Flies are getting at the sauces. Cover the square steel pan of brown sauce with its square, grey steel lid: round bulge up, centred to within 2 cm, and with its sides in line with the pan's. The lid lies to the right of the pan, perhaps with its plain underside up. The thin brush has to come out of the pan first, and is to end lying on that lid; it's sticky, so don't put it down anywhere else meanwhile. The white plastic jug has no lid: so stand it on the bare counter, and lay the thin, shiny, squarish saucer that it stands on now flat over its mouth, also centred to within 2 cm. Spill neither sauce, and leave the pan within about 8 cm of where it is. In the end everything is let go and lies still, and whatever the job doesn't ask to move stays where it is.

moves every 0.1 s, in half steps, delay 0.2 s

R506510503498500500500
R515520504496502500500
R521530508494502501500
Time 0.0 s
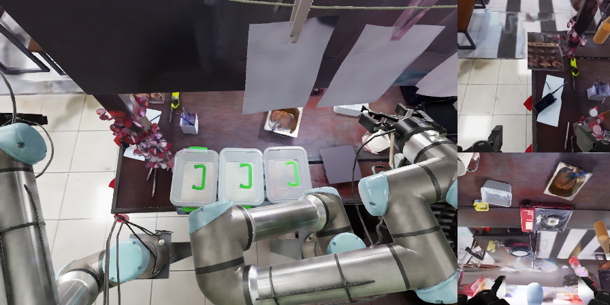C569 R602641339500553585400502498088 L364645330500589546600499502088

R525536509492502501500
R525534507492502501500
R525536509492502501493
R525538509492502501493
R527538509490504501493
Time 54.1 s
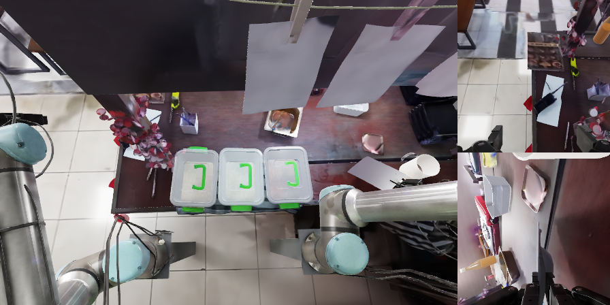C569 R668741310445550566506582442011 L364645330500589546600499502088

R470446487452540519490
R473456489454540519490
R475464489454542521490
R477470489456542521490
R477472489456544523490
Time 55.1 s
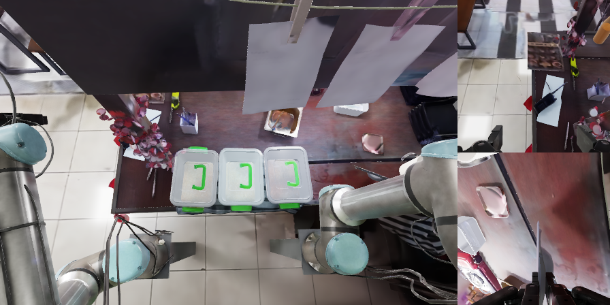C569 R660729307457569558462544419011 L364645330500589546600499502088

R483488490467548530490
R485492492469548532490
R487494491471550533490
R489496491471550533490
R489498491474550535490
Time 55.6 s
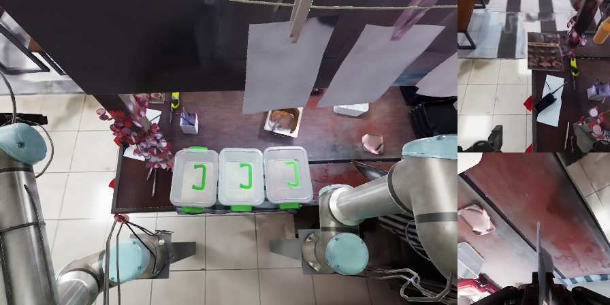C569 R658727305460573555435520427011 L364645330500589546600499502088

R489498491474550535490
R489500491476550535490
R489500491476550535490
R489500491476550535490
R489502491476550535490
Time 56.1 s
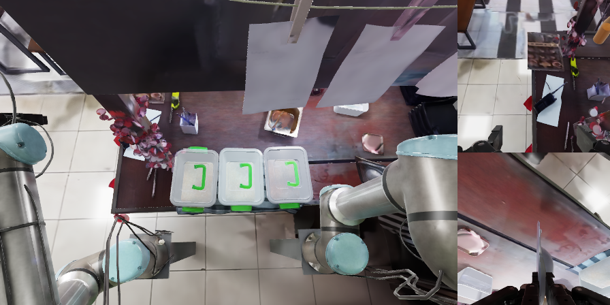C569 R656727304461574555416497445011 L364645330500589546600499502088

R491502491476550537490
R491506491478550539490
R491510491480548540490
R493514489483548542490
R493518491487546544490
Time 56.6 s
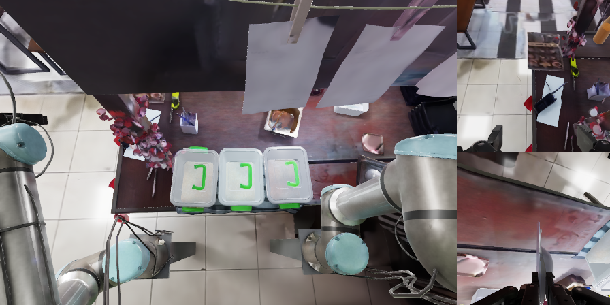C569 R655727302462573557408475470011 L364645330500589546600499502088

R495524489489546545490
R495528489491544547490
R497530488493544549490
R497532488496542551490
R499534488496542551490
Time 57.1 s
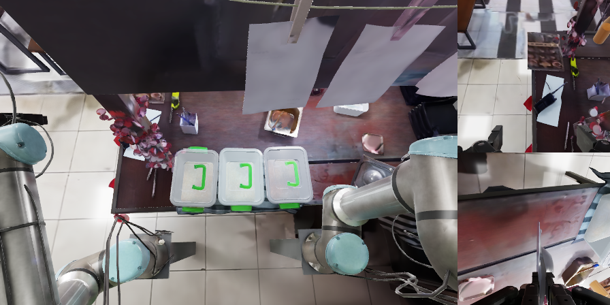C569 R654730301459568562412452495011 L364645330500589546600499502088

R499534490498542551490
R499538488500542550490
R499540488500540552490
R499532490500532540490
R499534490502528538490
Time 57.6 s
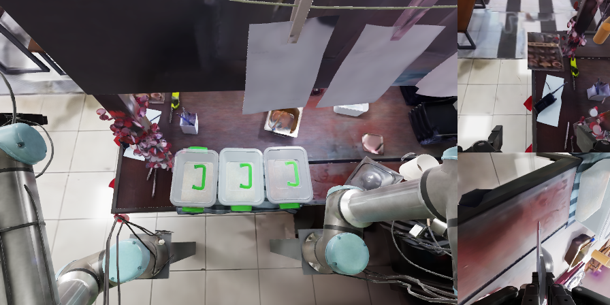C569 R654735299457559569427433512011 L364645330500589546600499502088

R499536488506524536490
R499536488506522534490
R499540488508522535490
R500540486510520533490
R500542486512520533490
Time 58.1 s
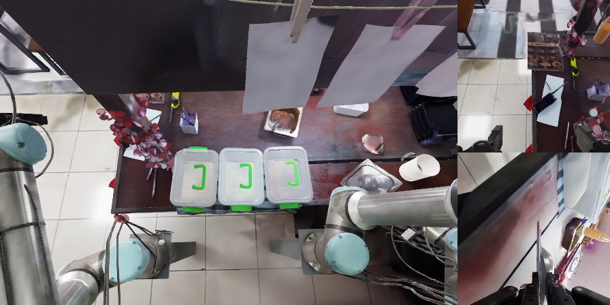C569 R654741297457547577446418521011 L364645330500589546600499502088

R501536488509516527490
R501538488511514527490
R501538488511514525490
R500540486513514527490
R500540486513514527490
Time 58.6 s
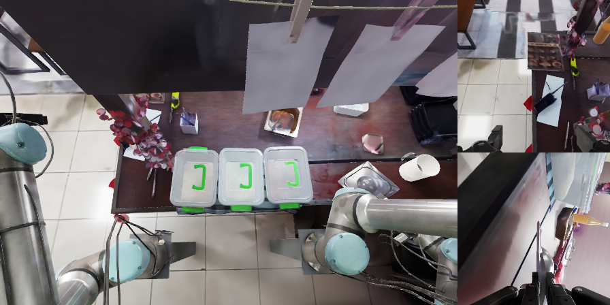C569 R654747295458536583462410520011 L364645330500589546600499502088

R500542486515514527490
R500542486515512527490
R500542486515512525490
R500542486515512525490
R501534488512510519490
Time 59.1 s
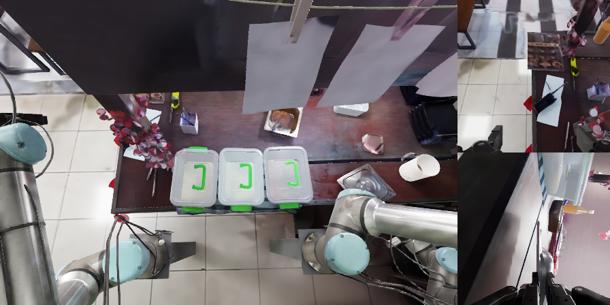C569 R654753293459526588475405516011 L364645330500589546600499502088

R501532490510510517490
R501530490510508517490
R501528490510508515490
R501528490510508515490
R501526492509506513490
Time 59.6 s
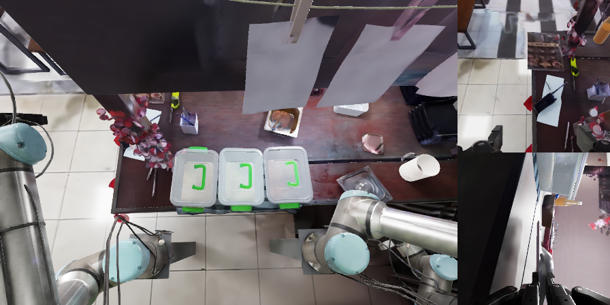C569 R655759291462515591486402511011 L364645330500589546600499502088

R501524492508506513490
R499522494507506511490
R499518494507504511490
R499516494507504509490
R500516496505504508490
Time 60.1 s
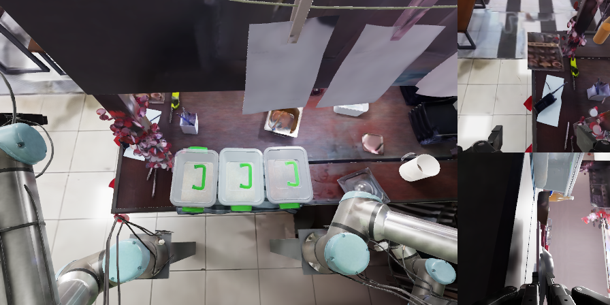C569 R655762290464509593493401507011 L364645330500589546600499502088

R500514496505502506490
R500514496504502504490
R500512496
R500510496504502502490
R500510498
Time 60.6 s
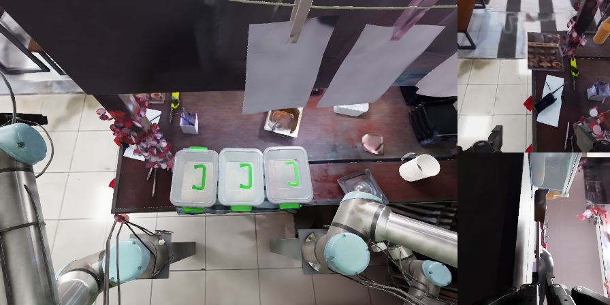C569 R655765290466505594497400504011 L364645330500589546600499502088

R500508498504502504490
R500508498
R500508498
R500508498
R500508498502500502490
